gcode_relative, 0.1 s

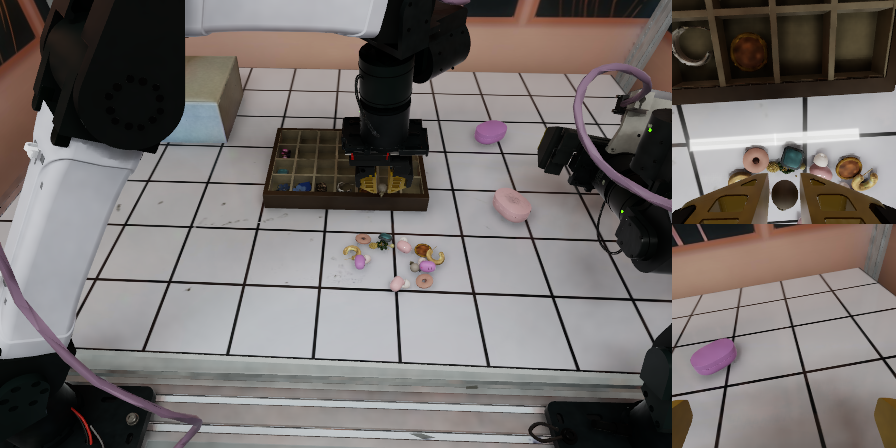R 362 -337 101, 97 -11 -22, -13 -98 -11, 93. L 293 -42 81, 7 -5 -100, -3 -100 5, 11. Camera -151 4 468, 69 3 -72, 3 -100 -1

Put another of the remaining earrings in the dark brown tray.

T2 G91 G1 X12.4 Y-0.5 Z0.6 A-0.1 B-0.3 C-3.4 S8.8
